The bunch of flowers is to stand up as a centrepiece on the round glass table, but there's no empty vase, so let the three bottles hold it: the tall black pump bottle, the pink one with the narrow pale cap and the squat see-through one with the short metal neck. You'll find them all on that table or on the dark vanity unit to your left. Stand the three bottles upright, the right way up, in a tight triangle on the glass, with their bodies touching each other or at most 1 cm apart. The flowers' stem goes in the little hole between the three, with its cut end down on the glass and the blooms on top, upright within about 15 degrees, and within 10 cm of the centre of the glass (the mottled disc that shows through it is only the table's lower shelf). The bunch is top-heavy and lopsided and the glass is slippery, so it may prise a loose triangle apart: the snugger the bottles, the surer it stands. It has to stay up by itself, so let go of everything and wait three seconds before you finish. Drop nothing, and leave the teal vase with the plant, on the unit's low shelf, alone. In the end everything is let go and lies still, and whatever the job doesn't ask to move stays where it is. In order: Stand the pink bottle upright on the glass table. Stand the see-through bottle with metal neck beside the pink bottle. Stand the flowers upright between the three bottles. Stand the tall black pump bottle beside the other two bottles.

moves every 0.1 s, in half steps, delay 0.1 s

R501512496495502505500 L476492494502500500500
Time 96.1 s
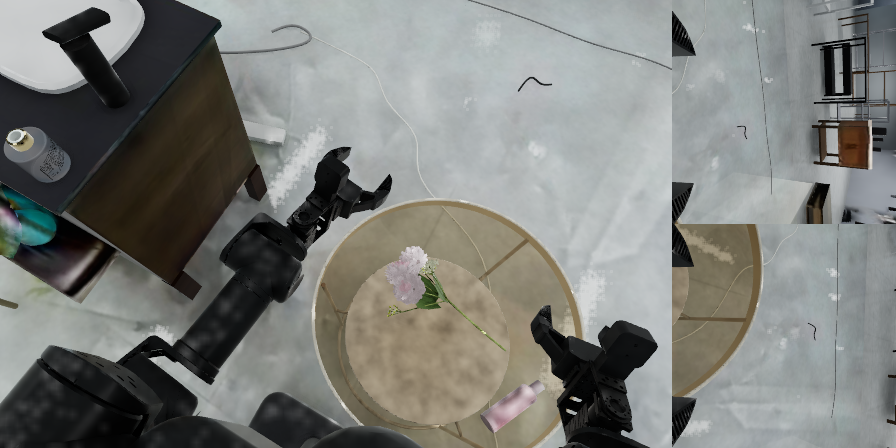C568 R606698286529560575593501463094e549660169 L520699366559528575578502438095e437661249

R502522489492504510500 L453482487506502499500
R505530485489508514500 L422480476e417486480
R506538480483510520500e532500518 L408480467502502500500e401478474
R508538480481510520500e541500525 L403474462
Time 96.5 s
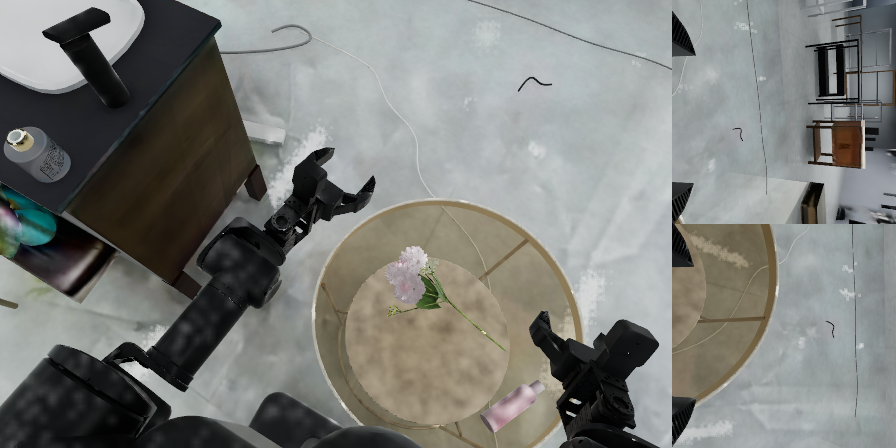C568 R605704284526568569591507459094e550660172 L510695363560525576578502437095e427659246

R517536474479510516500 L401468462498502502500
R508536476478510521500 L393462462497502505500
R506534476476512523500 L388460461495500505500
R507532474474514523500e528498562 L386460459491498506500
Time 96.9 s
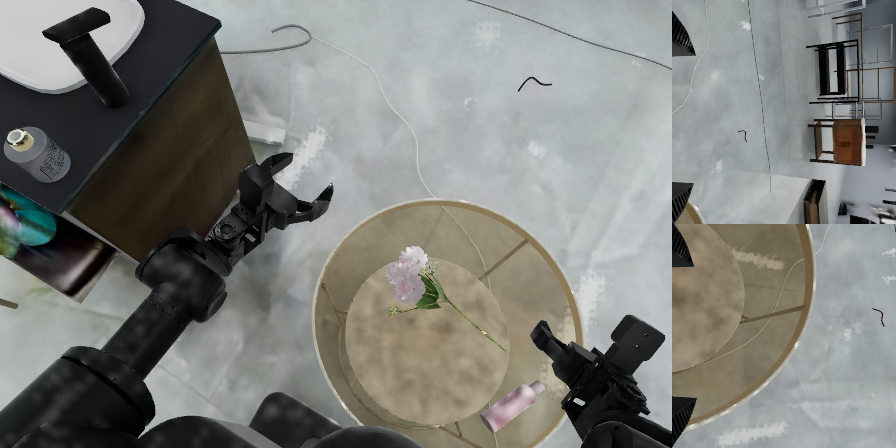C568 R606713278519582554586512451094e556661179 L489688356561527574577502436095e409652237

R505530475472514526500e556490548 L388458459489498508500
R510528467468516527495 L388454461489496508500
R515530460467518527495 L388454461489494508500
R507534450457520533492e589466540 L388454459489494508500
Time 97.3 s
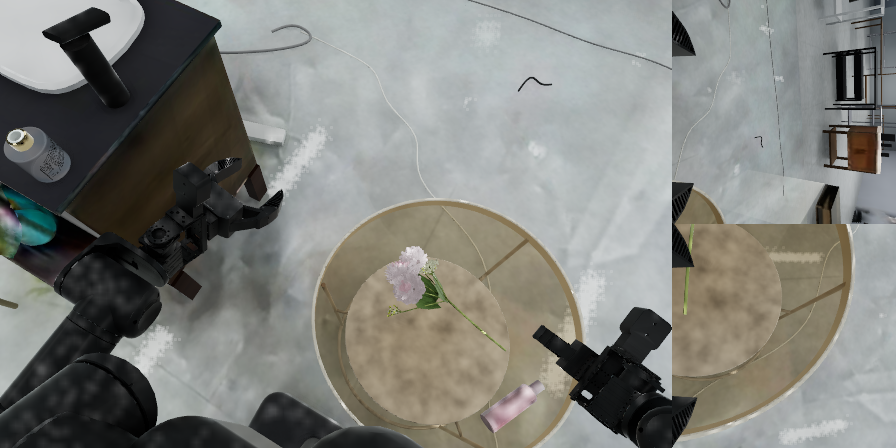C568 R605719273509593537579516441093e565658189 L467679347558535573578500438095e395641226

R505532444452524536494e577464558 L388454459489494508500
R503526442450526536492e560462570 L388454461487490509500
R497522444448526539494e566456556 L386452461487488509500
R494518448452524536494e592444521 L388450461490488510500
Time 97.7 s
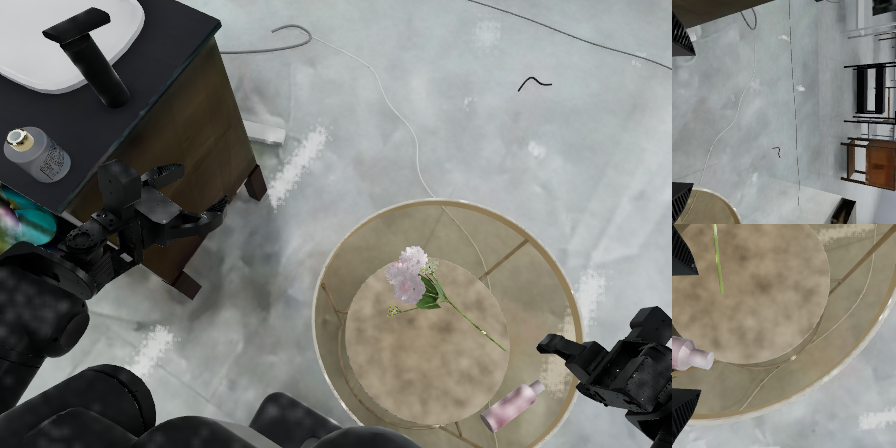C568 R605724264491599509566513426085e578652197 L445669339553544573581498442095e389628214

R496516450456520527500 L387452463492488510500
R501514451464512515500 L385452465492486510500
R497510466474510511500 L381454466490482510500
R500504482485506505500 L382454470492482510500
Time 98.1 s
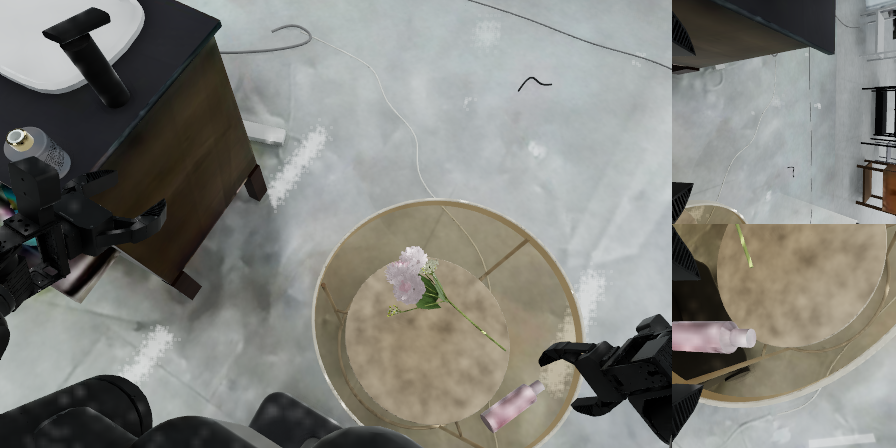C568 R603726256471595486553503415080e592643201 L422659332543552574587499450095e387616203

R503502493494500499500 L382456472492482510500
Re517486493 L376462481491478508500e492448481
Re521484492 L374466492491476508500e487452494
R507498495 L375478506489476506500
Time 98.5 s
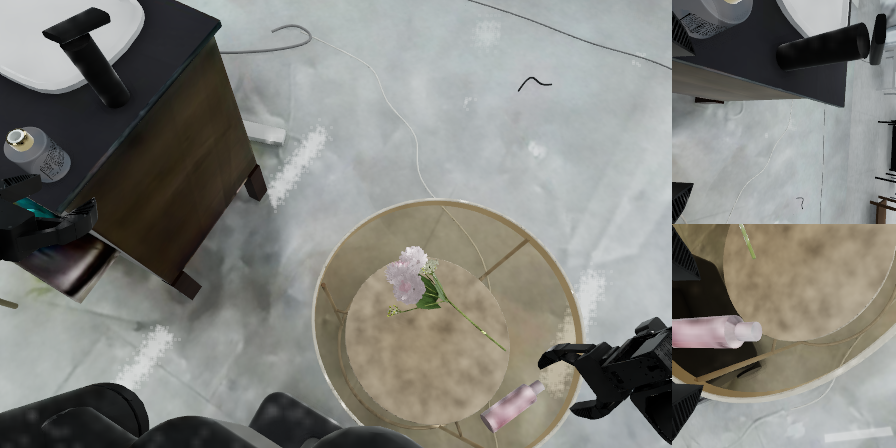C568 R603726254470594483551500414080e595640201 L399651327530558575593500463095e387607198

L381482517491478504500
L402488521493482503500
Re517484495 L424492519494486501500
Re517484495 L461496512496492501500
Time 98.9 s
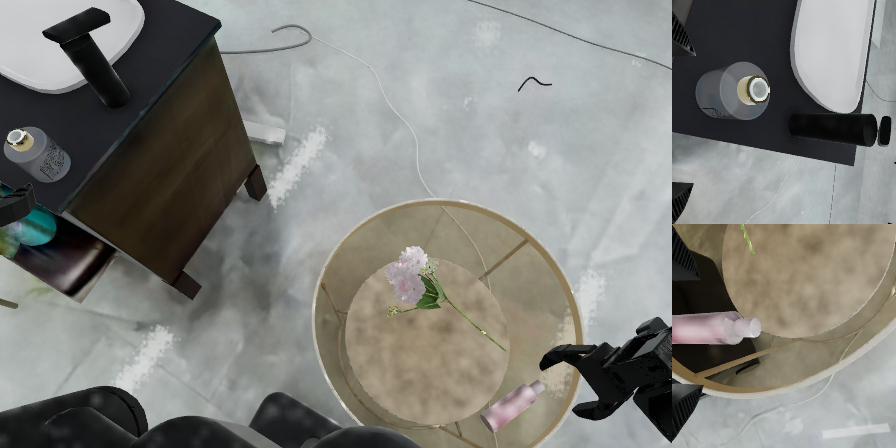C568 R603726254470594483551500414080e597639201 L377648330518564575597500476095e383602202

R506500497 L484498503
hold
hold
hold
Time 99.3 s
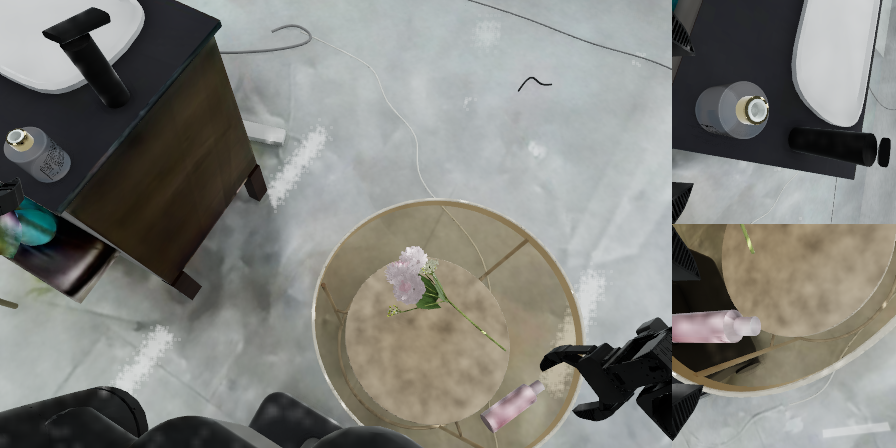C568 R604726254471594482552500414080e598637200 L374647331516564575598500478095e381602205

R488520500 L498510521
R479540498 L496520542
R471558489 L505538558
R470570483 L509550568
R474566483 L514550560
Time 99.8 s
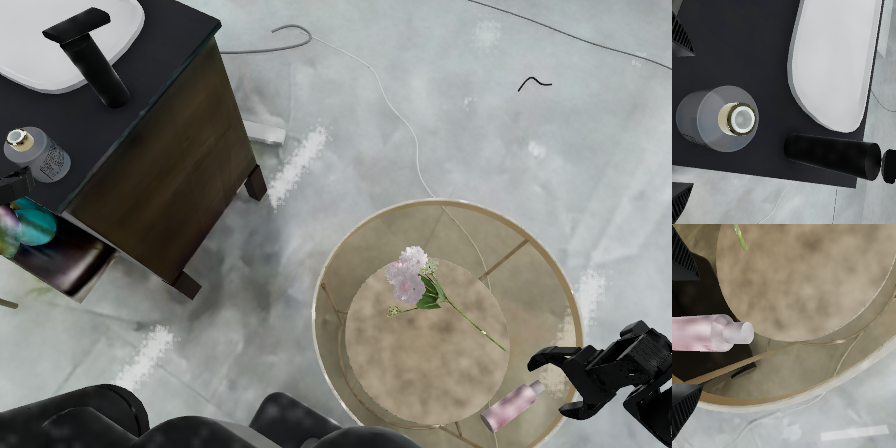C568 R600735253471594483552500414080e596639203 L374653340516565574598501479095e378604212

R479556486 L512544551
R488540490498498500477 L510534539502500500488
R490532492498498500477 L508526531502500500488
R495516497500500500460 L503514516500500500460
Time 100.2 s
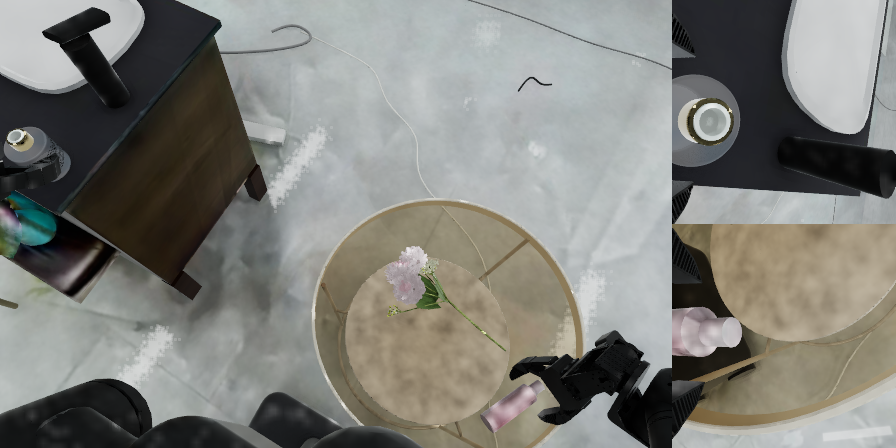C568 R596746251471594482552500415070e593640208 L376661349516564575598501478090e376608221

R497504496500500500460 L501502506500500500460
R500500498500500500460 L500498502500500500460
R502500498500500500461 L500500502500500500460
R502500498500500500462 L500500502500500500460
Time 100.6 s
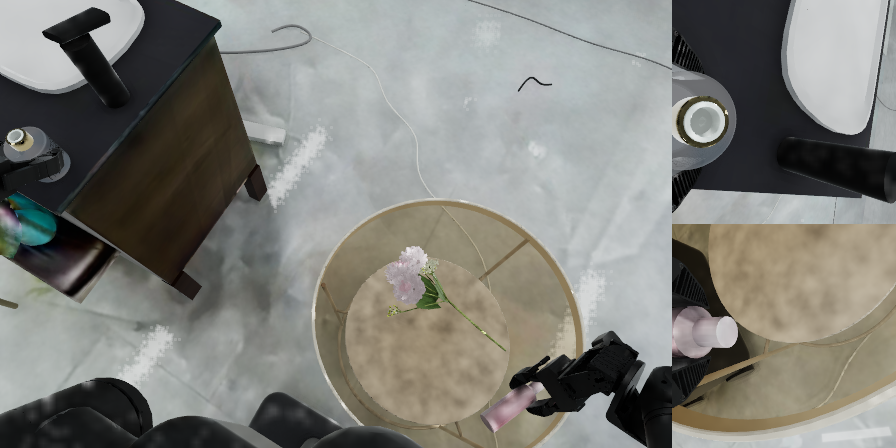C568 R595747251471594482552500415039e592640209 L376662351516565575598500478065e376609223

R502500498500500500462 L500500502502500500460
hold
hold
hold
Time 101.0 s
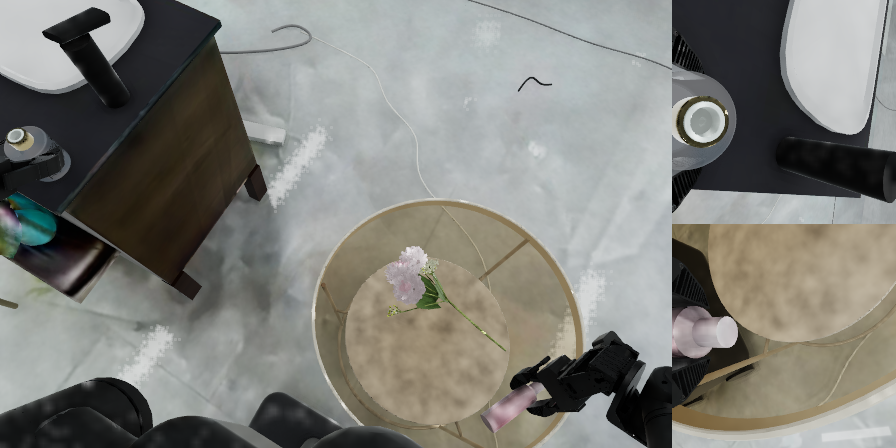C568 R596747251471594482552500415039e592640209 L377662351516564575598501478065e376609223

R500482498 L498472500
R500462500498502500490 L496446501
R500448502506498499490 L537444491500510500490
R497440505514492497490 L581462478500520498490
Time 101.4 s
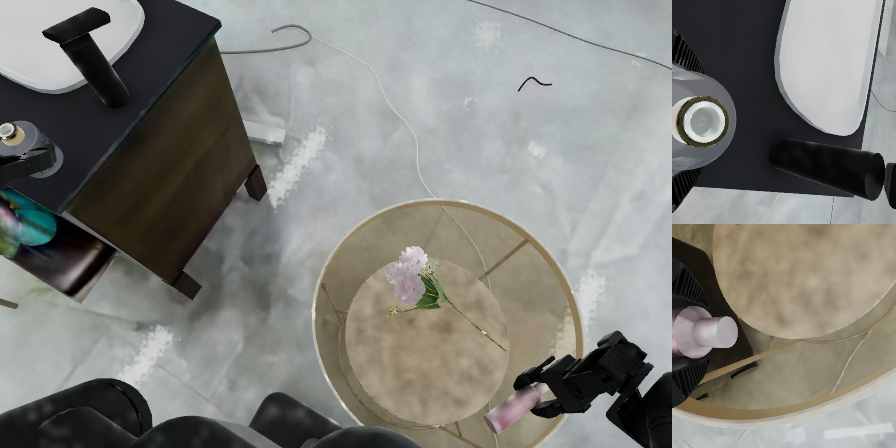C568 R596742251471594482552500415039e594640202 L377656350517565574597500478065e376608222

R499444506527482493490 L611492464497526494490
R498450513541476490490 L616512459497526494490
R500458510545474489490 L622532458497526494490e511518482
R500466508545472489490 L620538458497528494490e511522486
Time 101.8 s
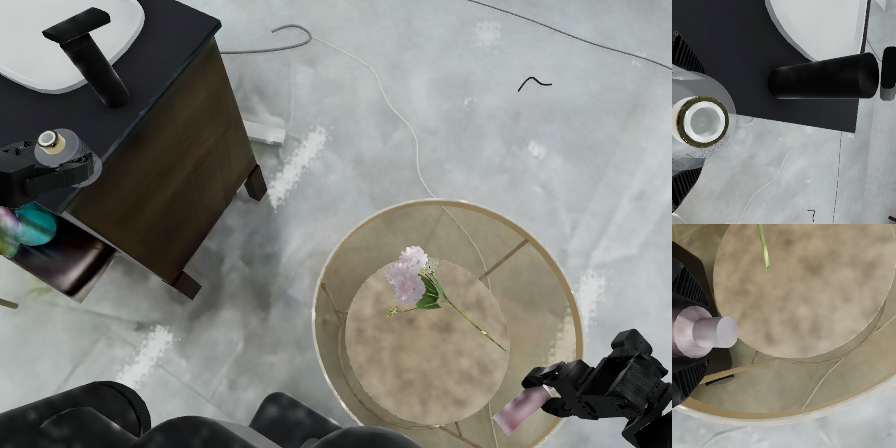C568 R597731253478598500563515424039e598640184 L398656343531565569592496461065e376607219

R498470509545470489490 L621542460497526493490
R497472507545470489490 L619544461498526492490
R497474507545468491490 L618548459498526492490
R499476506543468492490 L618548455497524493490
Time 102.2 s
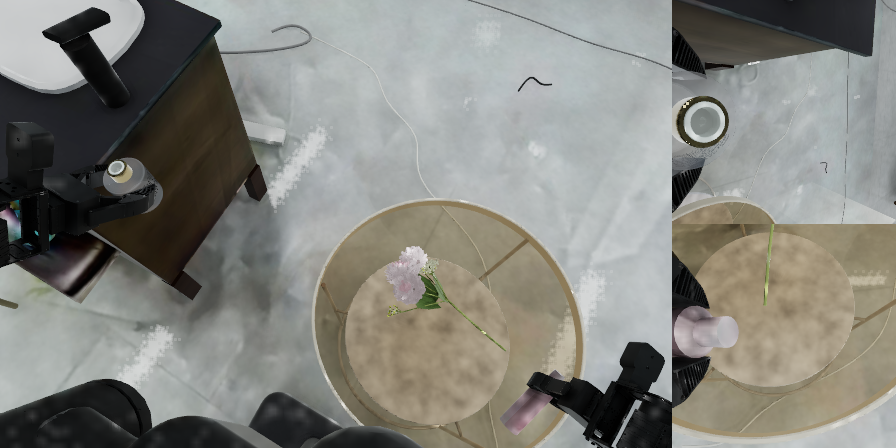C568 R597726255482594529579531448039e601634167 L422665335546565560583492445065e378610217

R499478506543468492490 L618548455499524494490
R496478503541466492490 L618548457499524494490
R496480499540466494490 L618550455498522492490
R498480498540466494490 L618548455498522492490e509534523
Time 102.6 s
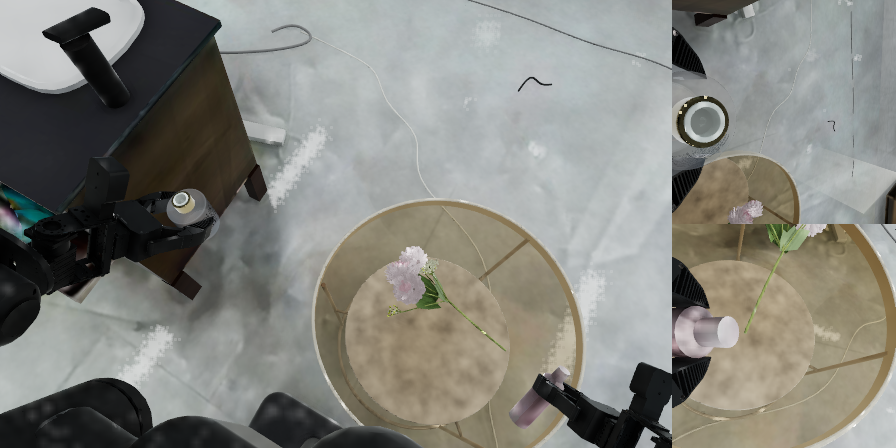C568 R598721258477581554591538481039e603626156 L445676326558564551573488433065e379614219

R499482496539466492490 L617550451499522494490
R501480496539466492490 L619546452501522494490
R501480494539466492490 L619546450501520494490
R503480493539466490490 L615546451499520494490
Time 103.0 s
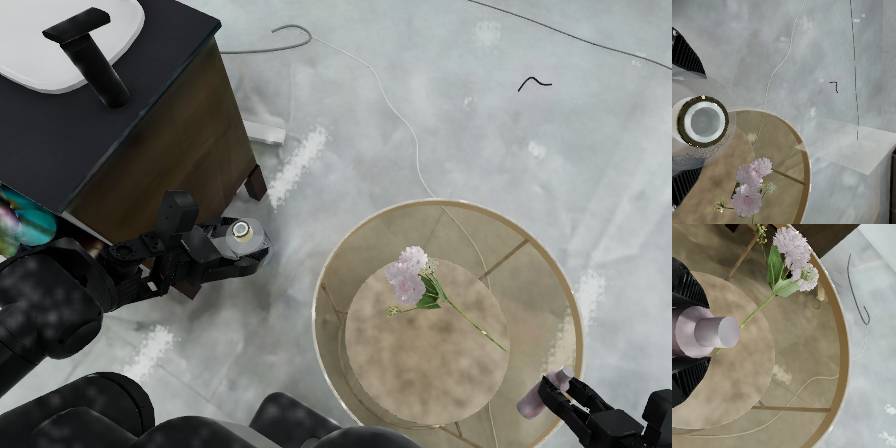C568 R598715259465563569593533517039e603623151 L468687316567562542562486423065e380621226

R501478494539466490490 L614546449501520494490
R503478493539468490490 L615546451503518495490
R506474499537470489490 L616546449501518496490
R508474500537472489490 L617542451501518496490
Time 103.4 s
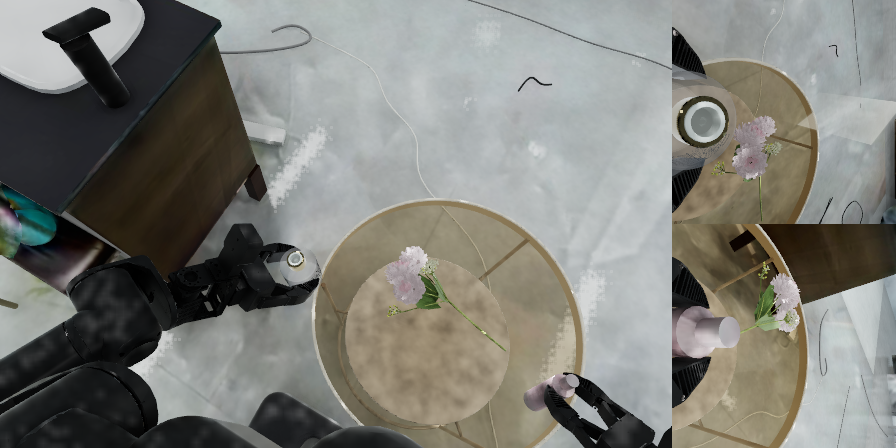C568 R597709257449545573586517549039e599629152 L490698306573560533551485415065e385630234

R507476503531478490490e477544527 L615544453504516497490
R506486499521486492490 L615544451504516497490
R507488503511494496490 L617544451502516500490
R507494505 L618544455504514499490
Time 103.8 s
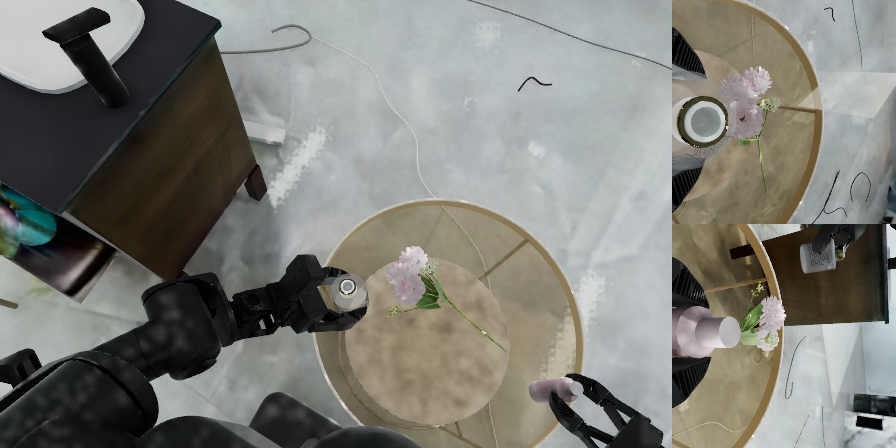C568 R597706256440535572577501563039e596636157 L513708296577559525540486410065e396643240

R503496504 L618544457506514499490
R503496504 L616546455504514501490
R503496504 L616546459505512503490
R501496504 L617546461507512503490
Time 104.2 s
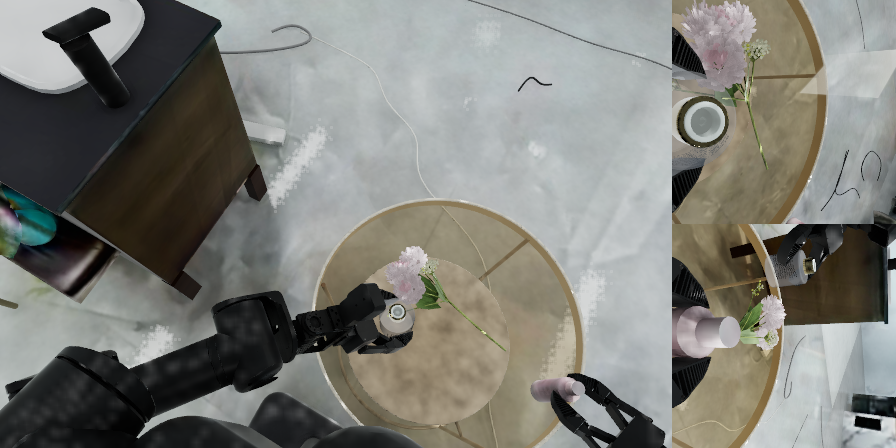C568 R597705257440535572577501563039e596636157 L536719287578560520532490406065e414655243

R501496504 L617548461507514503490
R501498504 L617548465507512505490
R503498504 L612544468507510507490
R503498504 L608540469507510507490
